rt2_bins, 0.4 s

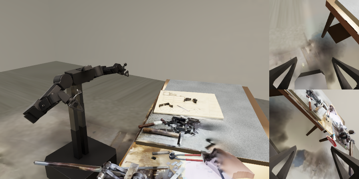R 510 -356 176, 75 32 -58, 64 -59 50, 99. L 142 638 137, 12 66 -75, 98 -17 1, 99. Base. Camera 1551 -1209 799, -53 77 -34, 82 57 0

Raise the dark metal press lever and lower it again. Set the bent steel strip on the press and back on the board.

0 128 128 128 128 128 128 2 128 128 128 128 128 128 3 144 124 123
